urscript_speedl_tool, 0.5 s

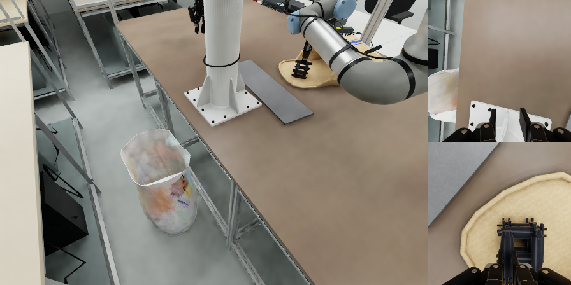R 426 533 986, 0 100 0, 39 0 92, 12. L -71 402 1033, -20 97 -15, 76 25 60, 33. Camera 634, -1 75 66, 100 2 0

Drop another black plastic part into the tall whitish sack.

speedl(in_tool([-0.001, 0.000, -0.005, 0.00, 0.00, 0.00]), a=5) # right
rq_move(255) # right
speedl(in_tool([0.000, 0.000, 0.000, 0.00, 0.00, 0.00]), a=5) # left
rq_move(160) # left
